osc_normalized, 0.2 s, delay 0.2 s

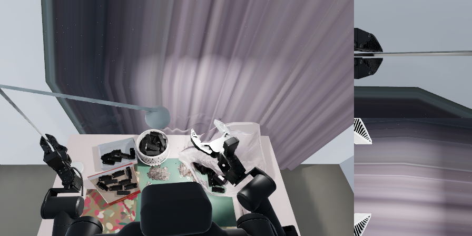R 470 -140 410, 90 43 -3, 43 -90 1, 108. L 435 528 333, 77 63 5, 63 -78 1, 12. Camera -23 13 1131, 58 -5 -81, -2 -100 5

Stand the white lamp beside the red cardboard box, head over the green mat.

[0.000, 0.000, 0.000, 0.000, 0.000, 0.000, -1.00, 0.001, 0.000, 0.002, 0.004, 0.006, 0.001, 0.08]
